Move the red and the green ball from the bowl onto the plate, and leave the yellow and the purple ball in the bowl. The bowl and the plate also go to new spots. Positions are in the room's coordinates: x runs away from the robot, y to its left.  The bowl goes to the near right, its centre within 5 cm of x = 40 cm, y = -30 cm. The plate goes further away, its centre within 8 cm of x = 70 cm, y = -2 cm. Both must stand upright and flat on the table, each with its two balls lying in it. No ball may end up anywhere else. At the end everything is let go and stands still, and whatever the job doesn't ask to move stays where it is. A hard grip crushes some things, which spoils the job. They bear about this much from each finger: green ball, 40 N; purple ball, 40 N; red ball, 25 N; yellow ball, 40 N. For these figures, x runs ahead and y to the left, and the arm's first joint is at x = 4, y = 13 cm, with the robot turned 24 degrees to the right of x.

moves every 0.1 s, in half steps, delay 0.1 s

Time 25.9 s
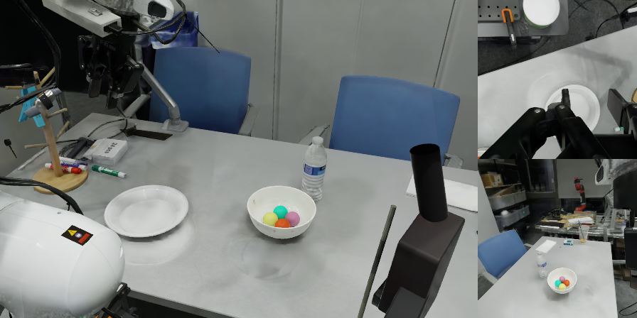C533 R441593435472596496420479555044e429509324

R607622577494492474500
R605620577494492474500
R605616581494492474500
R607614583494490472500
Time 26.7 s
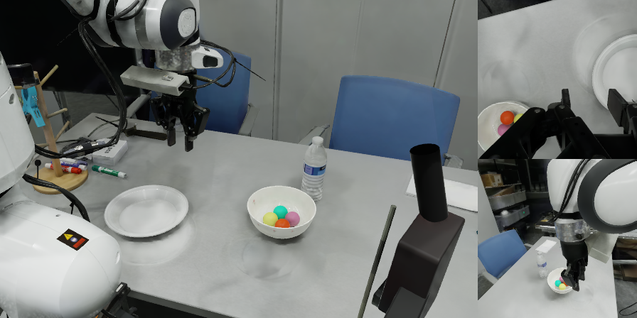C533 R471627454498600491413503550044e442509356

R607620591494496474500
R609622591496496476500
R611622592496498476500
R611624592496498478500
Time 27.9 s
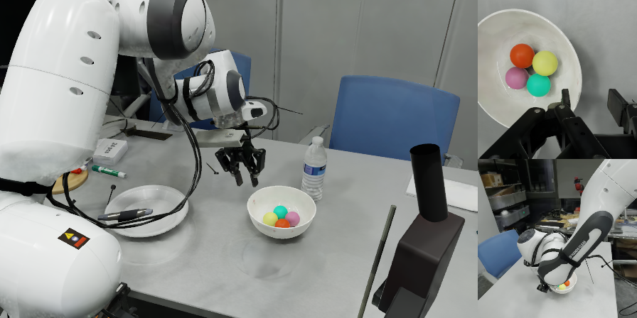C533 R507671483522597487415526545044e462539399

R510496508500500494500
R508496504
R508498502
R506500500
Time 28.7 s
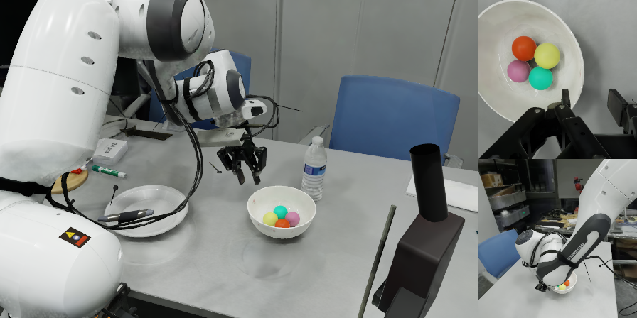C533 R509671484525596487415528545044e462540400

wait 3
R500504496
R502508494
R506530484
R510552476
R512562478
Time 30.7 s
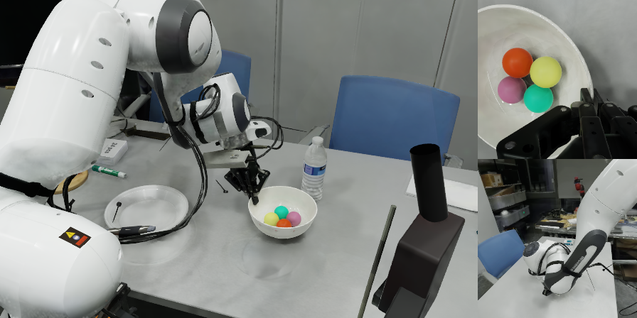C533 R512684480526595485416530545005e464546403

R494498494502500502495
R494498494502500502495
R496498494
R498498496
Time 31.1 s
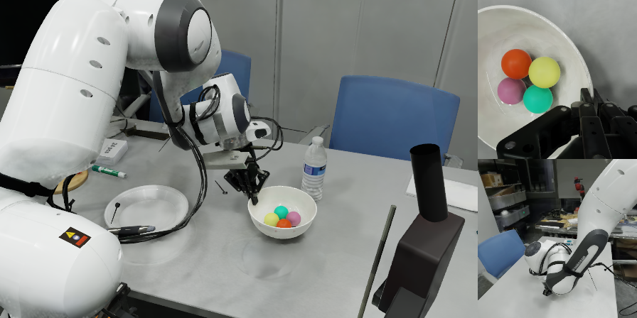C533 R511684479526596487415529545005e464545403

R498498496
hold
R498482498
R498466496
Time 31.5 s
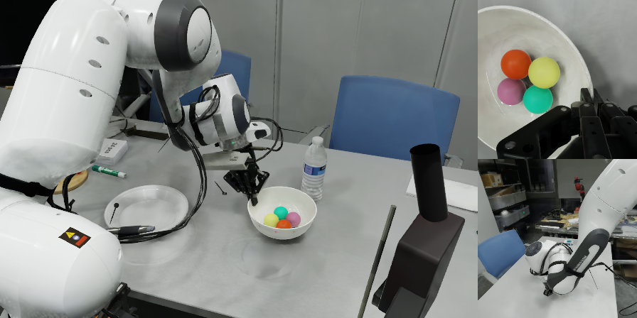C533 R511684478525596487415529545005e464544402

R498450500
R500438504
R500448502
R498464498
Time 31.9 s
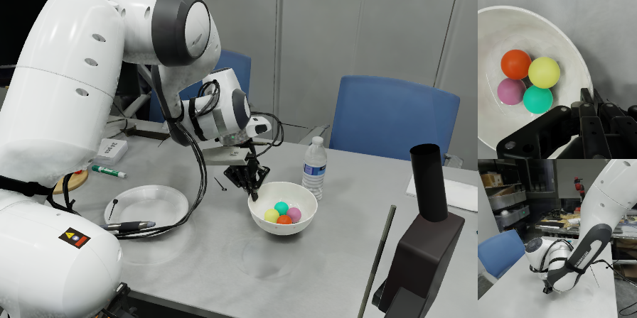C533 R512679479526596488416528546005e463542401

R496478494
R496488494494498502495
R496490496494498502495
R498490498
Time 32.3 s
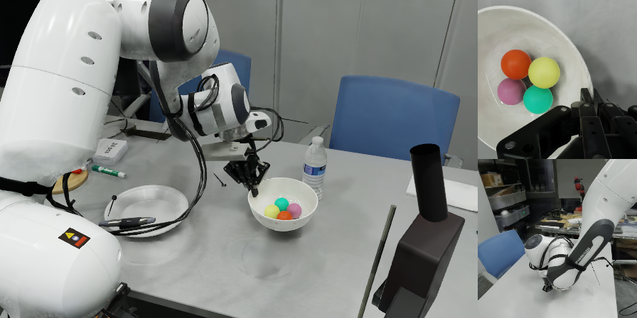C533 R511677479526596488416529546005e463540399

R500490502
R502494504
R502498504
R502500506
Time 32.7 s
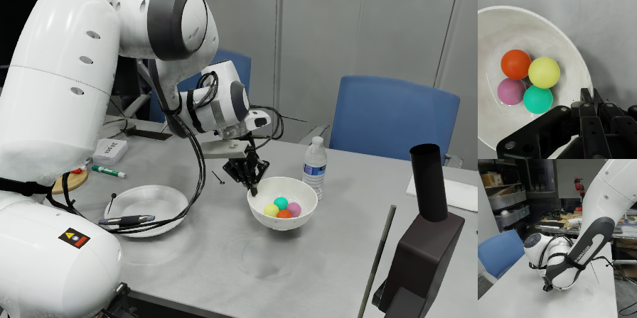C533 R511675478525596487415529545005e463540399

R502502504
R502504504
R502504504
R502504504
R502504502
R502506502
R500506502
R500506502
R500504502
hold
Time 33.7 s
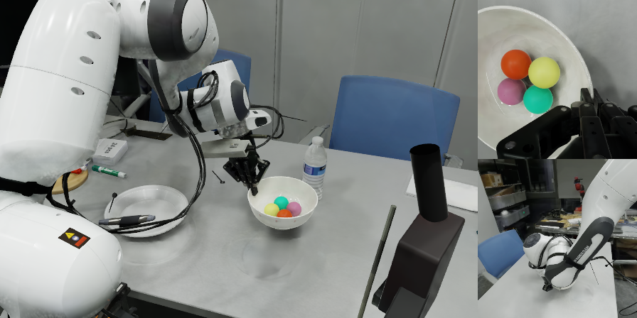C533 R511675478525596486415529544005e463540399

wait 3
R504500492
R508500482
R521500456
R531500432
R545498401
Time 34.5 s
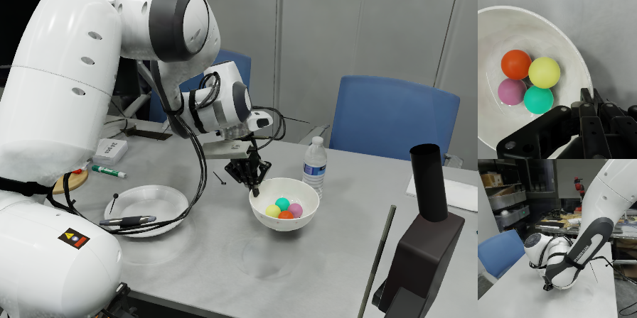C533 R513676477525596486415529545005e463540399

R554492379
R556486363
R554482353504496498495
R550480353504496498495
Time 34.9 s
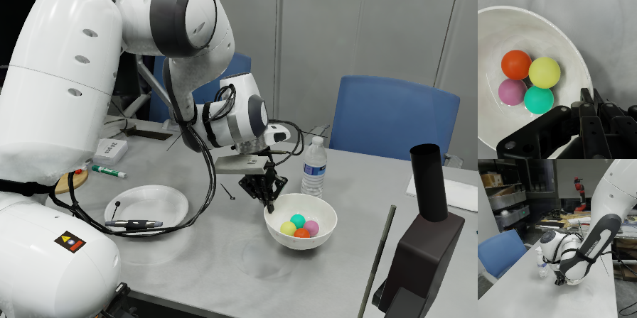C533 R522678461524596484416529546005e467537394

R546478355504496498495
R550480361506496498495
R552482367506494498495
R550492373506494498495
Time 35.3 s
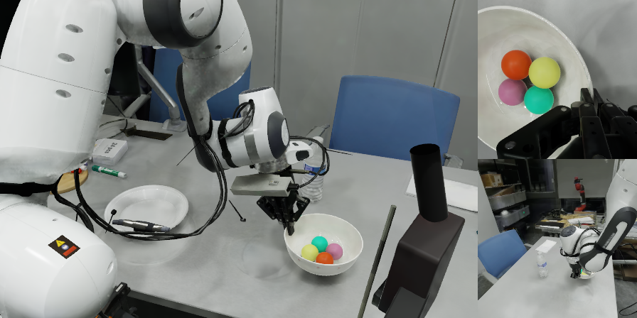C533 R533678441524596483416529546005e470531387

R544502377506494498495
R525516406506494498495
R511528434506494498495
R496526466506494498495
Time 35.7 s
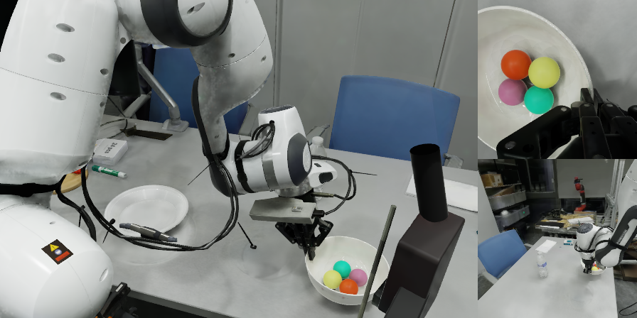C533 R542681422524596484416529546005e473530382

R492526488504496498495
R486516494504496498533
R484508494504496498533
R486504496506498498531
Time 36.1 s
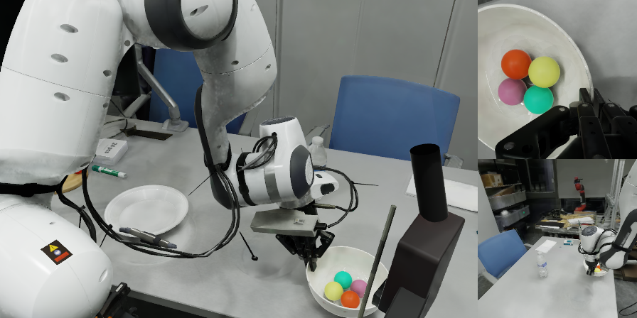C533 R541684420524596484415529545016e475531382

R486504496506498498522
R488502496506498498513
R490502496
R490500496
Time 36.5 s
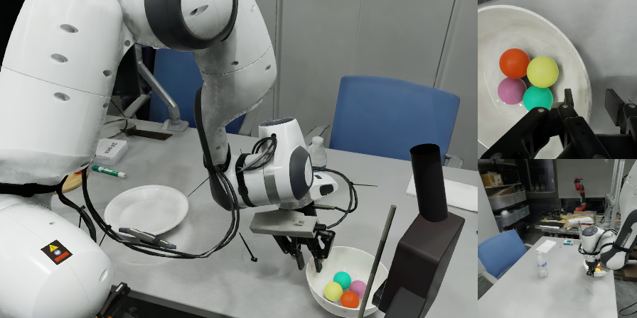C533 R541684420524596485415528545039e475531382

R490500496
R490500496
R492498498
R494496500
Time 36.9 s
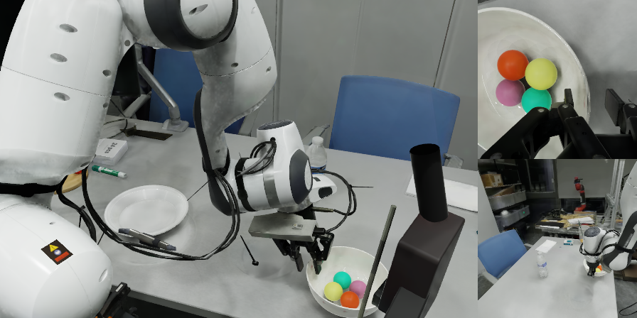C533 R540685420524596487415528544039e475531382

R496494502
R498494502
R500494500
R502494498
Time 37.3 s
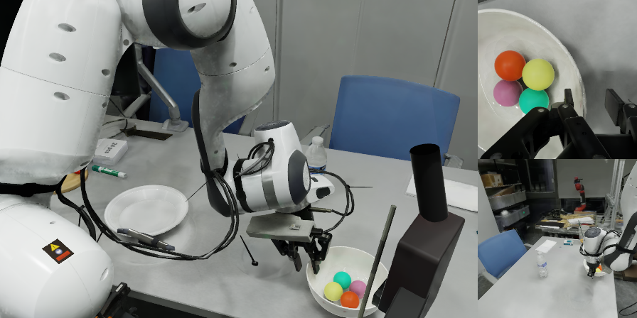C533 R539685420525596487415528545039e474531382

R502496498
hold
hold
hold
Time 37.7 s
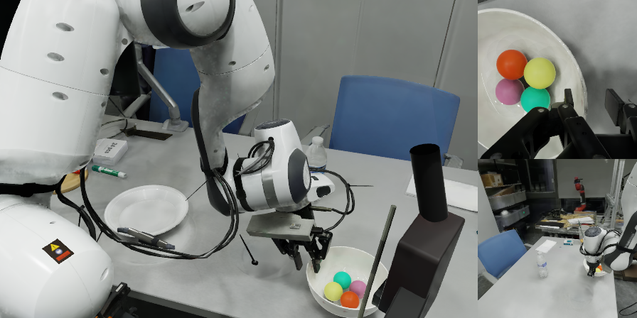C533 R539684420525596487415528545039e474530382

hold
R490488496
R482474494
R464440506500504500540
R448408519500506500540
R415408549502514502540
R385418574506522504538
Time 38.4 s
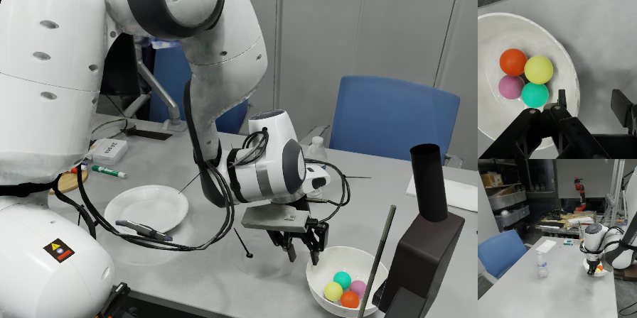C533 R535675423526596488416528546060e469525378

R359454588510532508529
R345486592512536510520
R343508590512542512512
R345518588512546512500
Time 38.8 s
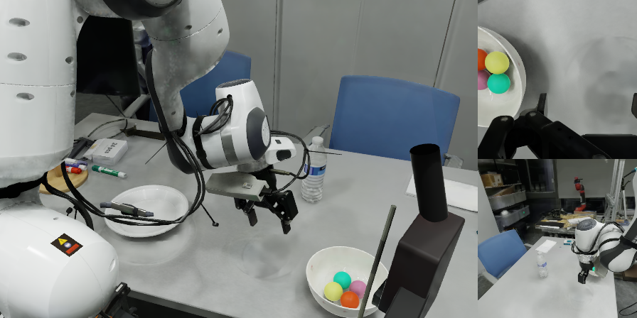C533 R516669436522597491422523558087e460520376

R349520590512550512500
R353522592512550512500
R353526596510552514500
R355528602510552514500
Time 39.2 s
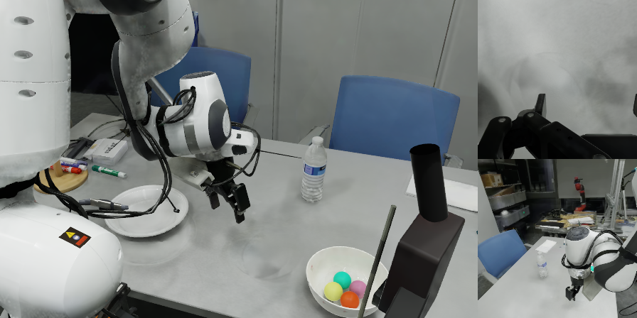C533 R492670449515599495437513576089e454520380

R357530606508552514500
R357532608506550514500
R355534610506546514500
R352536612504544514500
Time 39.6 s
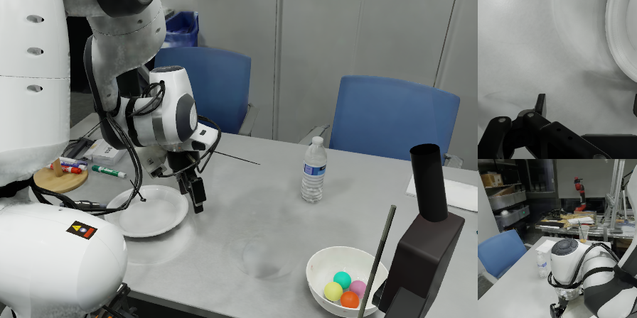C533 R469672463508600499456504590089e449523385

R363536604502538514500
R371536598500534512500
R403532579498526510500
R429528561498520508500
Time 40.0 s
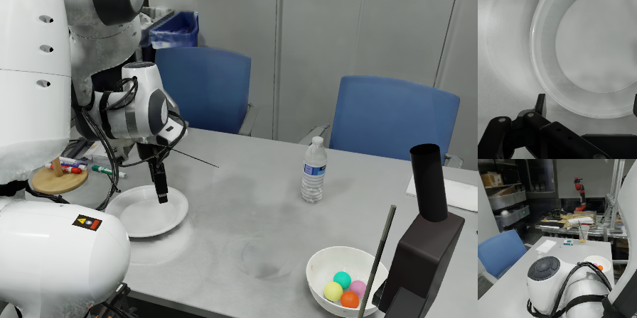C533 R449674477504600502472499596089e443527392

R461524539496512506500
R482520524496508506500
R490518516496508506500
R492516512496506506500
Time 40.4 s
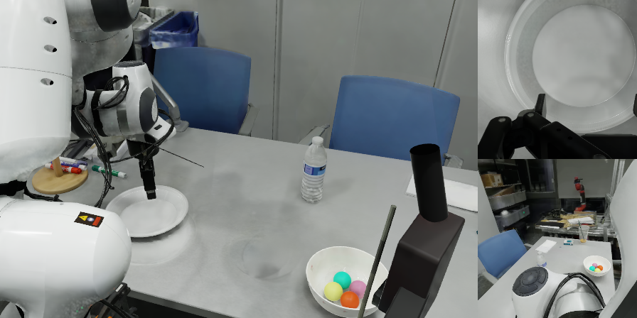C533 R443676482503600503476498597089e441530396

R492516510496506506500
R492516508496506506500
R492514508496504504500
R494512506
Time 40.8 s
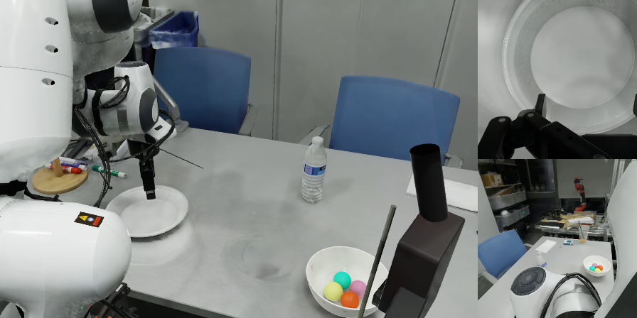C533 R443677482501600502478499598089e441531396

R496506504
hold
hold
R500496498
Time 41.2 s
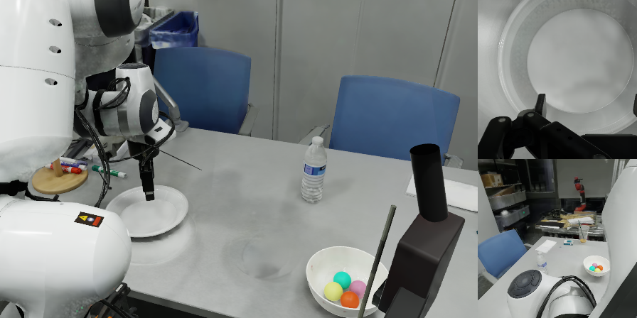C533 R442678483501600500479500598089e441533398

R500496498
R502496498
R502496498
R502496498
R500496498
R500496498
R500496498
R500496498
R500496496
R500498496
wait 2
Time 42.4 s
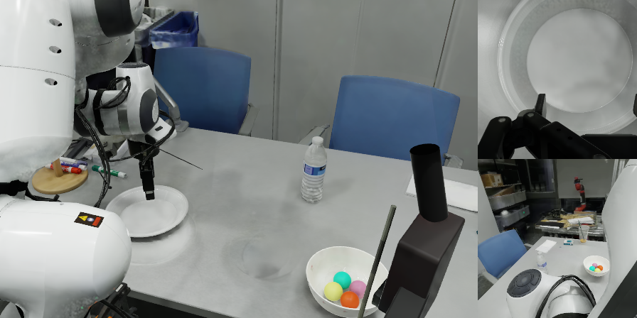C533 R442678483500600500478500598089e441533398

hold
R500510496
R502524498
R504554500
R506580504
R506604510
R508616518
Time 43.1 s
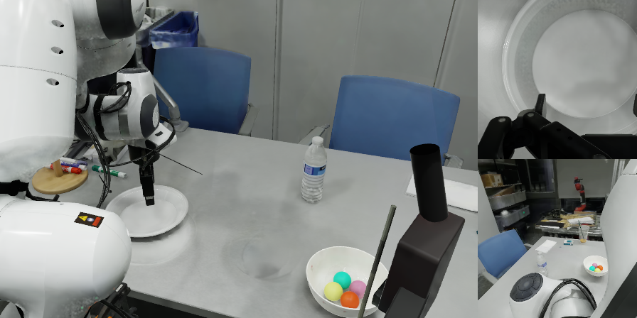C533 R442684480500600498479502598089e442536400

R510608526
R512594530506502498500
R512574532506502498500
R510560530506500498500
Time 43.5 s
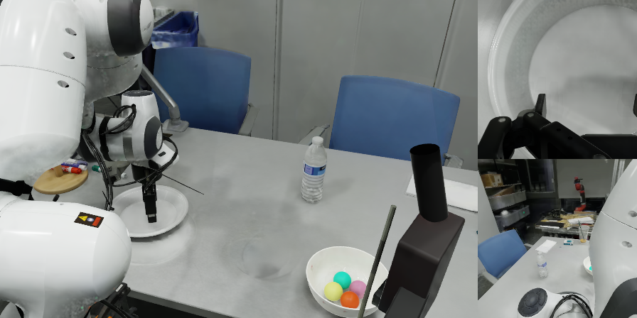C533 R442695480499600497479502598089e442542406

R508544528506500498500
R506536526508500498500
R506530524508500498500
R506530522506500498500
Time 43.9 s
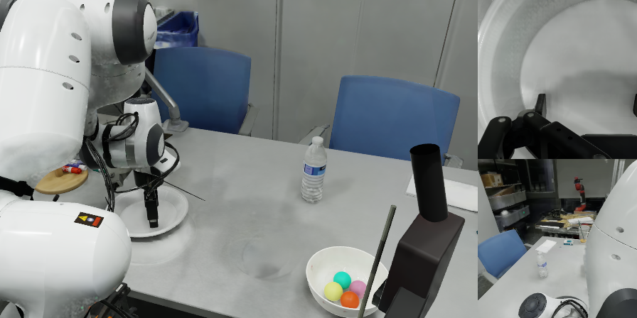C533 R442700481499600498479502598089e443546408

R516530522506500498500
R524530524506500498500
R548532527506500498500
R570534529
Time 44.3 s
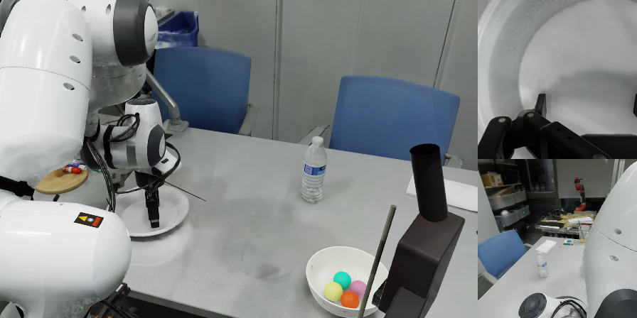C533 R444700482499600498479501598089e444547408

R590536531
R602540533
R590542529
R588542527
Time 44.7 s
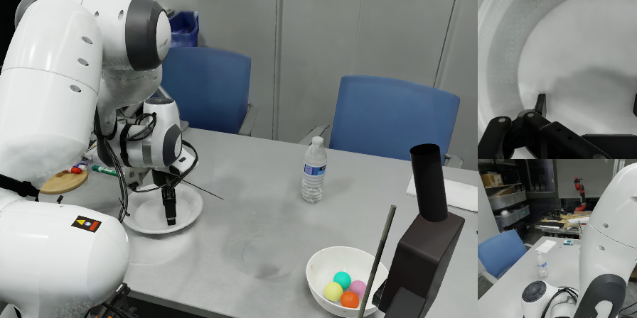C533 R455700485499600500479499598089e448548409

R588544525
R580546523
R586550523
R592548523
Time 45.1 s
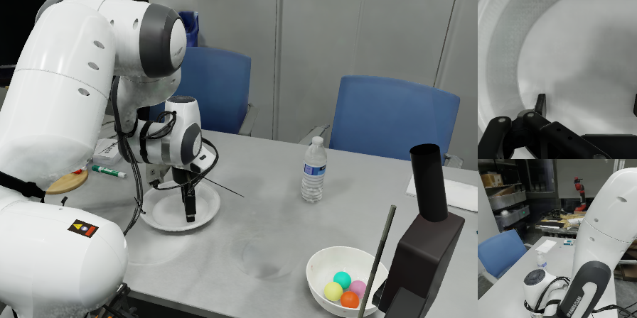C533 R467700488499600501480499598089e454551409

R586550521
R590554521
R594554521
R584552519
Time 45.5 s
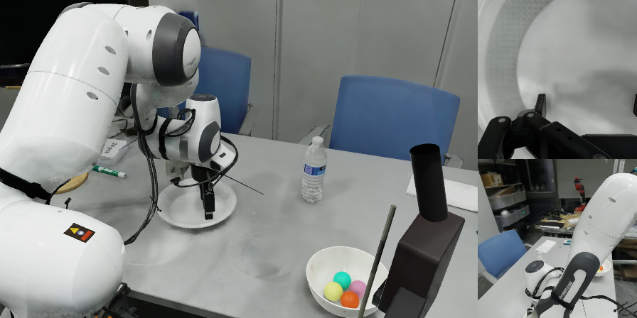C533 R480700491499600501480499598089e459554409

R588550521
R586552519
R580554519
R562556515
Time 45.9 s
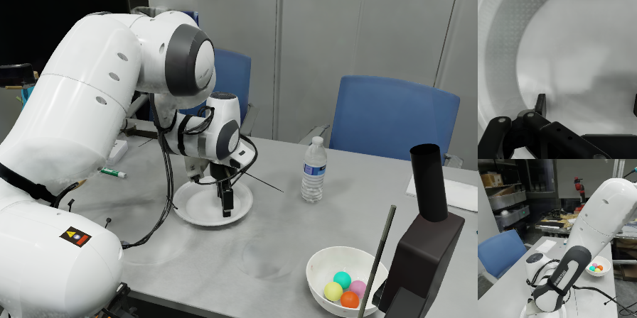C533 R493700493499600501480499598089e465558409

R552558515
R544558513
R540556511
R538558509
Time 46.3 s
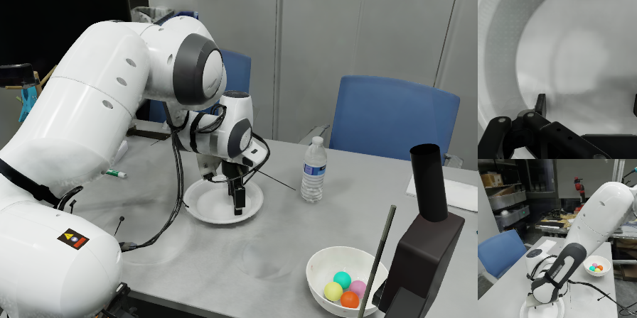C533 R499700495499600501480499598089e467560409

R536556506
R532556504
R530556502
R530556502
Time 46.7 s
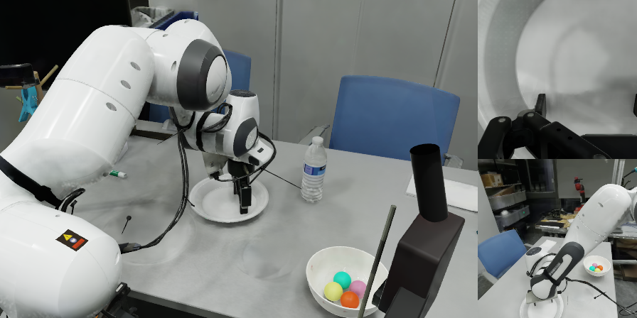C533 R503700496499600501480499598089e469562409

R530556500
R524556500
R518556498
R514556498
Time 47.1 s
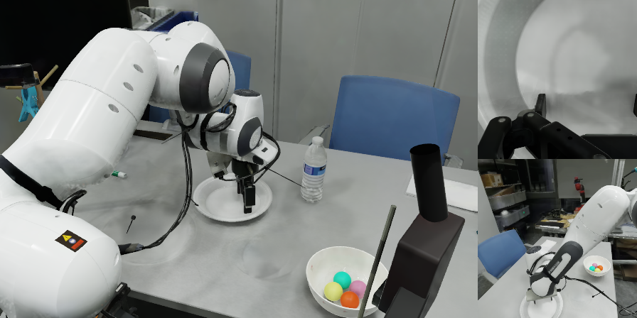C533 R505700497499600501480498598089e470563409

R510556496
R500500500500500500500
hold
hold
R500504498
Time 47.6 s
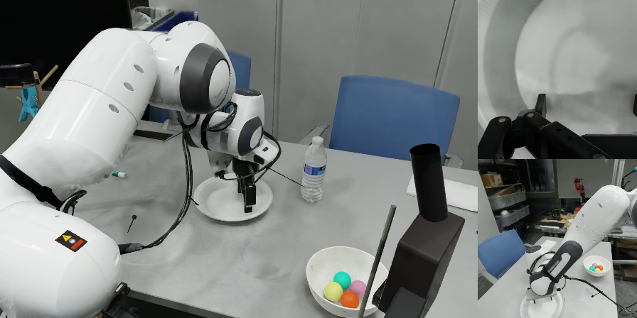C533 R505700497499600502480498598089e470564409

R500506496
R500508496
R500506496
R500506496
R500506498
R500506498
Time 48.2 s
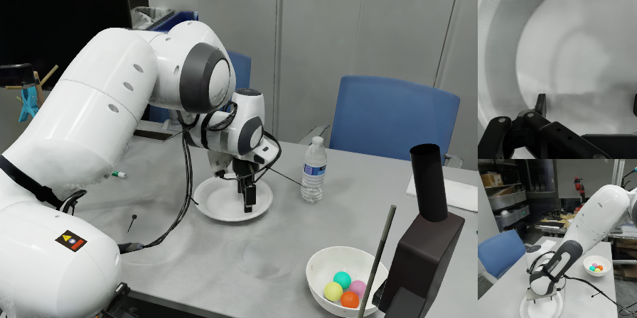C533 R505700497498600501480498598089e470563409

R500504500
hold
R500502504
R500502504
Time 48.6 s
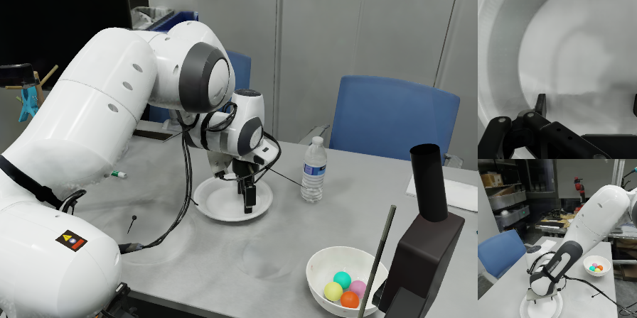C533 R505700496499600501480499598089e470563409

R502502504
R502502504
R502502504
R502502504
R502502504
R502502504
R502502504
R502502504
R502500504
R502500504
R502500504
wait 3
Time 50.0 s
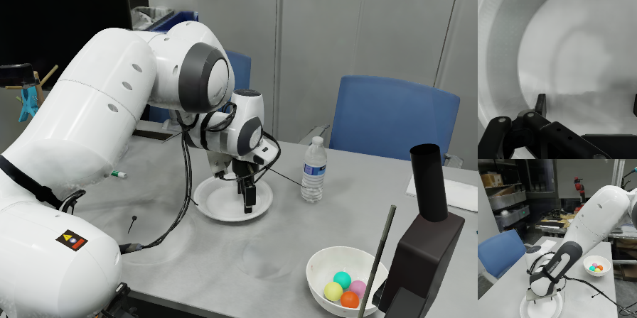C533 R505700497499600501480499598089e469564409

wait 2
R496486494
R492472488
R488430488500496500463
R484386486500490500463
R488346478498476500467
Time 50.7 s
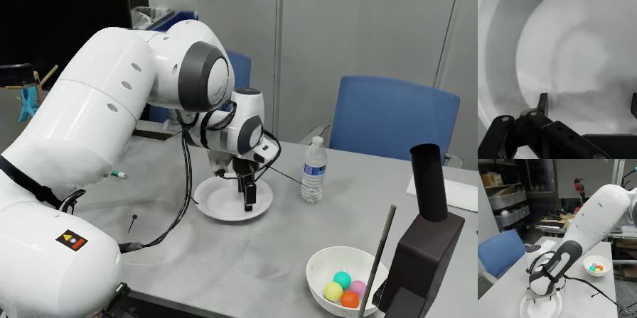C533 R506698498500600503479497598080e469562409

R488320468496464502477
R509344424492452502486
R530376384492446502495
R558432343492436502500
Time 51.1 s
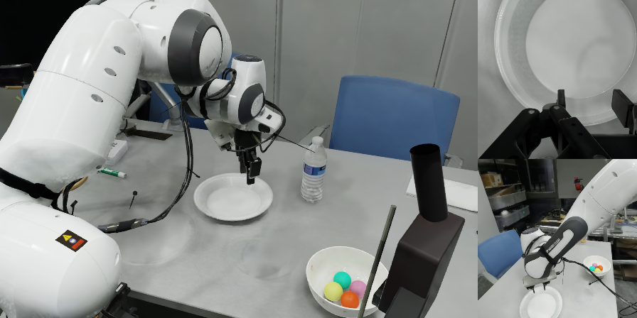C533 R508676499500600505463496593052e468549403

R576472317492428500500
R583494311494420500500
R580502317496416498500
R576500325498414498500
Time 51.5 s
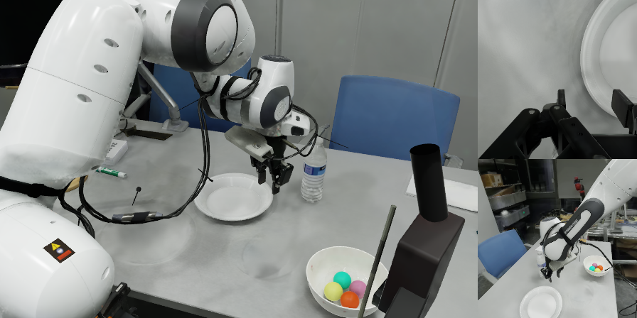C533 R523673477499600502434498575052e474539392

R574496333500412498500
R574492337500414498500
R576492339500416498500
R576492341500420496500
